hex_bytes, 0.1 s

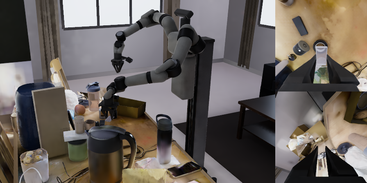R -141 633 2169, 0 100 -1, -36 -1 -93, 21. L -161 749 1614, 1 100 9, 95 2 -30, 30. Camera 845, 0 34 94, 100 0 0

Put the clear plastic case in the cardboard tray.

800800800800800800C4180B7EE7F1800800800FFF
